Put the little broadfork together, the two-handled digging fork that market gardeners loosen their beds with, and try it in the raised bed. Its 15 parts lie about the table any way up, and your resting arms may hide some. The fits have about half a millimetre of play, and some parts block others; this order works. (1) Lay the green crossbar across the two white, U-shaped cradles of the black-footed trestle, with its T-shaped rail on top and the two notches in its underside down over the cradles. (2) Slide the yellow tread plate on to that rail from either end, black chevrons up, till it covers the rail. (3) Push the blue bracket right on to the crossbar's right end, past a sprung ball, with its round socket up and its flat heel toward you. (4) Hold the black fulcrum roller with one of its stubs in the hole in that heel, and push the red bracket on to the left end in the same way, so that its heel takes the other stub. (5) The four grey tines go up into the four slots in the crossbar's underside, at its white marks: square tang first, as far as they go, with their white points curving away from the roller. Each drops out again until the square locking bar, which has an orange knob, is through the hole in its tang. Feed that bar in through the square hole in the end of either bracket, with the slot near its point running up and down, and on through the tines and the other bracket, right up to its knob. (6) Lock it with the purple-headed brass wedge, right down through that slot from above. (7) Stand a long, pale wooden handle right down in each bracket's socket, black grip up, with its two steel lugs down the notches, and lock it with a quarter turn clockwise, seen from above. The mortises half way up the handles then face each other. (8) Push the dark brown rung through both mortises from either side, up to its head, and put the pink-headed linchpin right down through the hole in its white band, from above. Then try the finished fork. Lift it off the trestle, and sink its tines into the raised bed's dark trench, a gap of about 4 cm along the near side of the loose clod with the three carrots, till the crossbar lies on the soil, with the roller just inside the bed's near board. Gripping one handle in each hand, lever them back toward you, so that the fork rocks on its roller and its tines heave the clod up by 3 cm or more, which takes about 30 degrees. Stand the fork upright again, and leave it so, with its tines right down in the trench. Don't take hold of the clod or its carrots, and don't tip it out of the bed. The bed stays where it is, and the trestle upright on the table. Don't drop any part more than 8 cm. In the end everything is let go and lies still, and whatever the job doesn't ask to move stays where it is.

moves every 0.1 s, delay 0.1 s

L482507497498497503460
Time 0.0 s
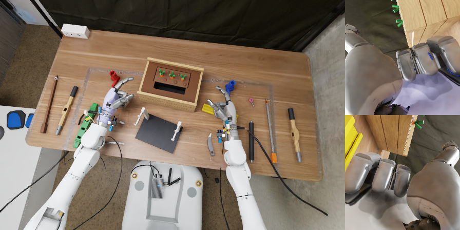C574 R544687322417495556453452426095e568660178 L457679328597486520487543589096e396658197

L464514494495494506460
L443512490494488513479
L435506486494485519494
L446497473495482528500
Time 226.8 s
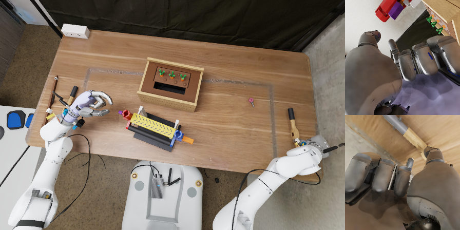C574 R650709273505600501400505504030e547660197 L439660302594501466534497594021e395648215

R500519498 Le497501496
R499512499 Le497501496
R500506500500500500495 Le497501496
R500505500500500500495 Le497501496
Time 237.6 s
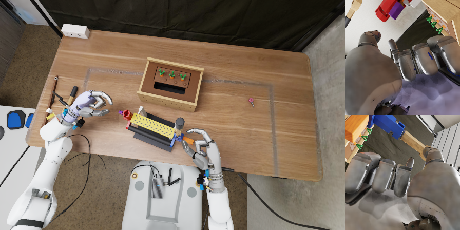C574 R513650270413495549452492413027e542662129 L439660302594501466534497594021e394647215

R524492512497494495500 Le497501496
R518471527499484494510 Le497501496
R511456536500475495510 Le497501496
R504442539504468492505 Le497501496
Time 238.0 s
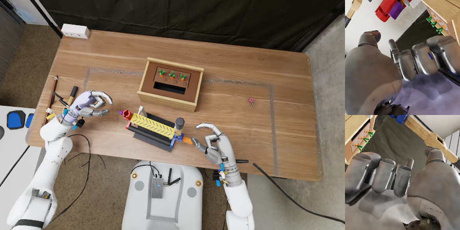C574 R520645275405501532468489406033e555662138 L439660302594501466534497594021e394647215

R498439538505464489500 Le497501496
R492443519507465486500 Le497501496
R487447499509467484500 Le497501496
R485462486508475489500 Le497501496
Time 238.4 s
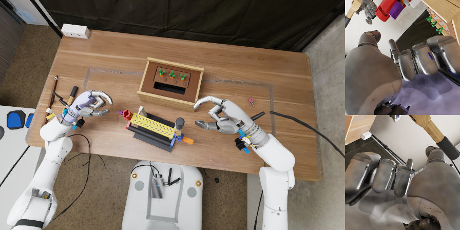C574 R518625283403516482517496402035e576657173 L439660302594501466534497594021e394647215

R488472484506483493500 Le497501496
R492489488502491497500 Le497501496
R497496497 Le497501496
R499501499 Le497501496
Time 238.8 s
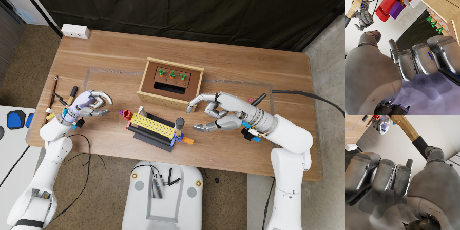C574 R514615278410526464537500407035e580650186 L439660302594501466534497594021e394647215

R499501499 Le497501496
Le497501496
Le497501496
Le497501496
Le497501496
R492503497 Le496501496
R487505494500501499500 Le496501496
R488505494 Le496501496
R490504495 Le496501496
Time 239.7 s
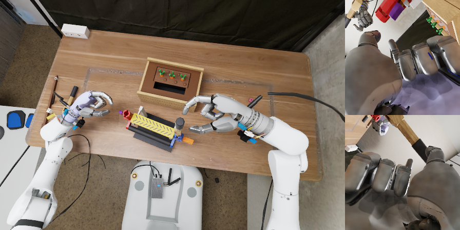C574 R511616277410526465536499407035e580651185 L440660302594501466534498594021e394647215

R492503497 Le496501496
R492503496 Le497501496
R493503497 Le497501496
R493503497501501500500 Le497501496
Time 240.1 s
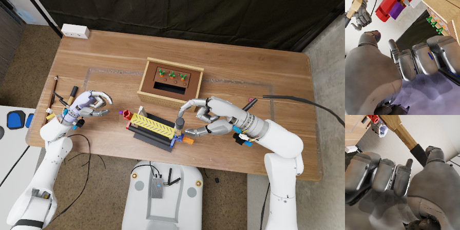C574 R508617275410527465536499407035e579652183 L439660302594501466534497594021e394647215

R495502498 Le497501496
R496501498500500500492 Le497501496
R496501499500500500492 Le497501496
R497501499500500500467 Le497501496
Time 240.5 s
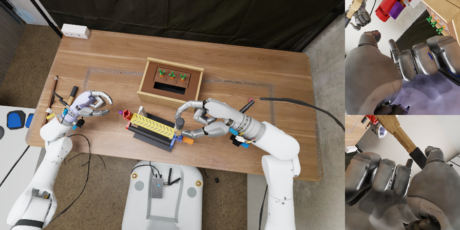C574 R506618274410527465536500407032e579653182 L439660302594501466534497594021e394647215

R498501499500500500471 Le497501496
R499501500500500500483 Le497501496
R499501501500500500483 Le497501496
R500501501500501500483 Le497501496
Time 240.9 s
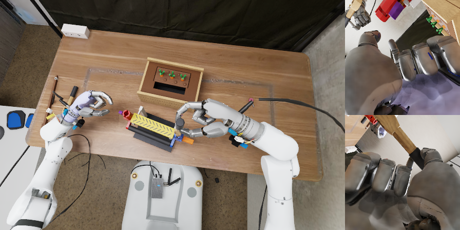C574 R506618274410527465536500407019e579653182 L439660302594501466534497594021e394647215

Le497501496
Le497501496
Le497501496
Le497501496
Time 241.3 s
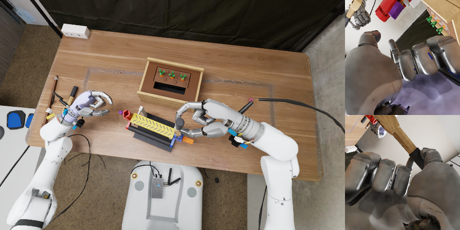C574 R505618274410527466535500407019e579653180 L439660302594501466534497594021e394647215

Le497501496
Le497501496
R500501500500510500490 Le496501496
R499501500500520500490 Le496501496
R499501495500522500490 Le496501496
R499501493500522500490 Le496501496
R499501494499523500490 Le496501496
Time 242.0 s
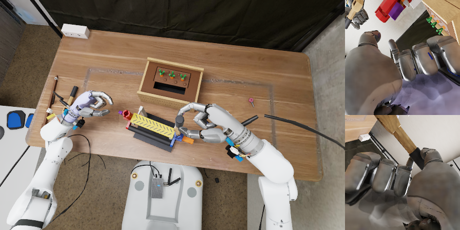C574 R505618276404527492509500400019e578656167 L440660302594501466534498594021e394647215

R498501493499523501490 Le496501496
R497501493500522501490 Le497501496
R496501493500522501490 Le497501496
R495501494499522501490 Le497501496
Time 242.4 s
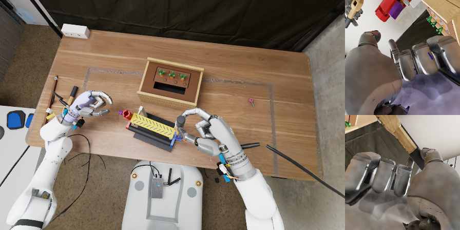C574 R506618275407527526474501404019e572659150 L439660302594501466534497594021e394647215

R494501494499522501490 Le497501496
R492501494499521502490 Le497501496
R491501495499521502490 Le497501496
R490501495499520502490 Le497501496
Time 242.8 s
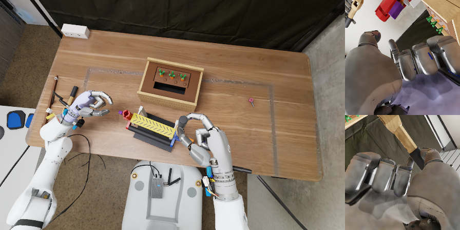C574 R508618275422527557441502419019e564662143 L439660302594501466534497594021e394647215

R488501496499520503490 Le497501496
R486501497499520503490 Le497501496
R484501497499520502490 Le497501496
R482500498500519501490 Le497501496
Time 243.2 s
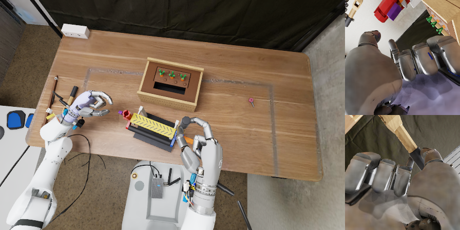C574 R509618275446526580417500444019e550667150 L439660302594501466534497594021e394647215

R482500499500519501490e428502506 Le497501496
R485501499499510501490e452499497 Le497501496
R488502499 Le497501496
R493502500 Le497501496
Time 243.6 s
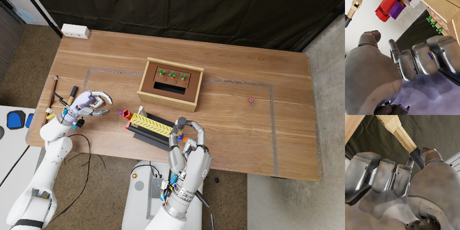C574 R506618274466525591406500465019e530669154 L439660302594501466534497594021e394647215

R494502501 Le497501496
R494502501 Le497501496
R494502500 Le497501496
R494502500 Le497501496
R494502501 Le497501496
R495502501 Le497501496
R495502501 Le497501496
R495502500 Le497501496
R495502500 Le497501496
R495501500 Le496501496
R495501501500498501517 Le496501496
R495502501500498501517 Le496501496
R495502500500498500515 Le496501496
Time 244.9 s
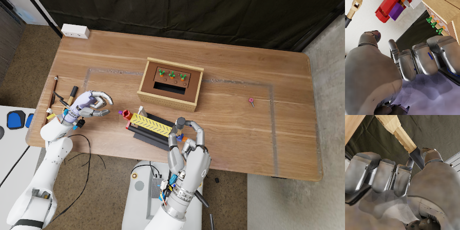C574 R505618274465525590407499464024e530669154 L440660302594501466534498594021e394647215

Le496501496
Le496501496
Le496501496
Le496501496
R497491504 L497494515492504511516e478483501
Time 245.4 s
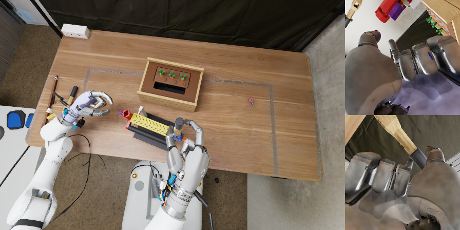C574 R505618274464525590407500463032e530669154 L440660302594501466534498594021e393646216

R496483508 L495489529485508521516e467465513
R496476509e480498524 L480498536481505528508
R495476509e477496521 L472515538477500531500
R493480509 L461527534476493528500
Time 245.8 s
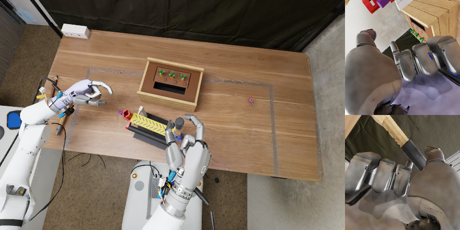C574 R504612277465526590407500463032e526668161 L435663313589520458535531588036e383635219

R494479509 L457526532479488525500
R496485506e484496510 L453530528481485522500
R497493502e485497491 L452528526483484520500
R499503501 L451527525485481519500
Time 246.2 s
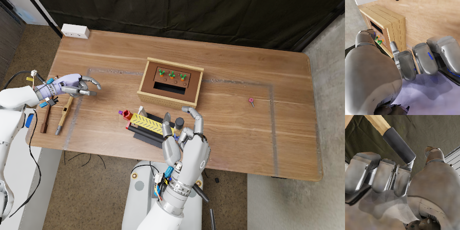C574 R503605279464525590407500463032e520667168 L417676326585538464503565576036e378622223

R500504501 L449525526486479518500
Re487497484 L450525524488478519500
Re483496479 L451525525489476519500
R500505500 L454526523490476523500
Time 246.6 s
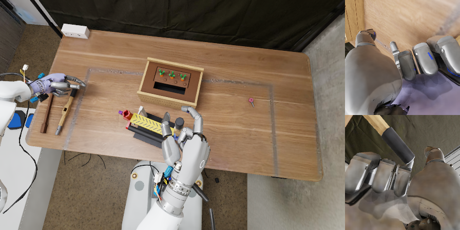C574 R502605279464524590407500463032e517666163 L394688336581556483462573556036e379617227

R501504500 L457529523491475527500
Re491497490 L465527513493479533500
Re491497491 L472526503492484537500
R500504501 L477519494492492535500
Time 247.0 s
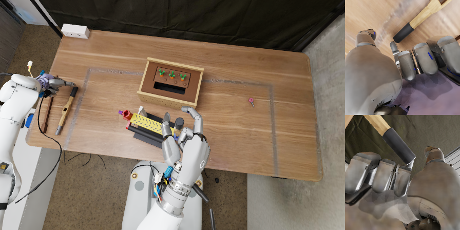C574 R503605279464525590407500463032e514665159 L374700342553585498418551527036e388616235

R500502501 L481513488493497531500
L486506491496498518500
L497503496498500505500
L500499501
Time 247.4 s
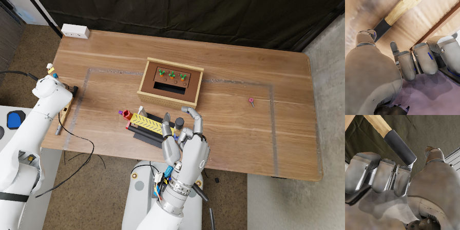C574 R503606279464525590407500463032e513665158 L368705339522597493405523519036e399618241

L499499501
hold
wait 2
L502507500501500501500
L503515500
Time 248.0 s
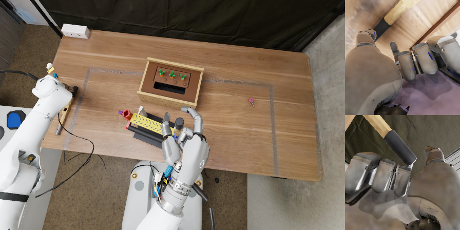C574 R503606279464525590407499463032e513665158 L367705339521598494404522520036e400618241

L506522498500499500500e521506505
L505522497e527504507
L503516498
L501510498e519500506
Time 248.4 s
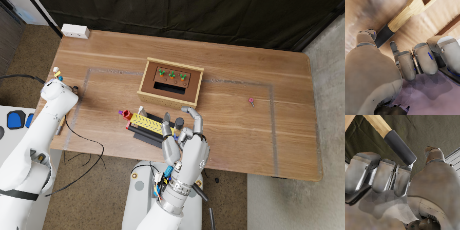C574 R503606279464525590407499463032e513665158 L369713339520598494404521519036e406620242

L500505499499499500492e515498505
L501503500500499500492e515497505
L502502500500499500468e507499502
L501502499500500499472
